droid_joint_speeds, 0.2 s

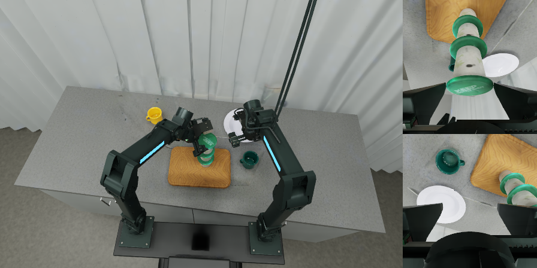R joints 14 91 84 -66 -1 -7, 337 -168 292, 21 10 -97, -37 93 1, 85. L joints -27 95 71 -33 24 39, 341 7 261, 21 -57 -79, 95 32 2, 82. Camera -150 -9 1169, 50 3 -87, 5 -100 0

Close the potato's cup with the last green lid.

[0.00, 0.00, 0.00, 0.00, 0.00, 0.00, 0.00, 0.00, 0.00, 0.01, -0.01, 0.00, 0.00, 0.10]
